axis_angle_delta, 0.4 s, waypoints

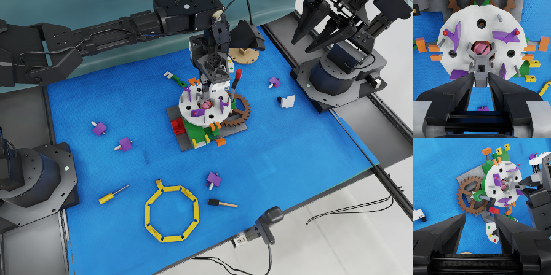R -34 -230 298, -8 58 -81, 39 77 51, 36. L 33 -29 171, 0 2 -100, -100 3 0, 16. Camera -331 135 646, 42 -20 -89, -39 -92 2

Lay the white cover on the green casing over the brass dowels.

right position: 0.0 0.0 0.0; rotation: 0.61 -0.32 0.72 0.1; gripper: 3.7
left position: 0.0 -0.1 -1.0; rotation: -0.96 0.08 0.27 0.4; gripper: 0.0
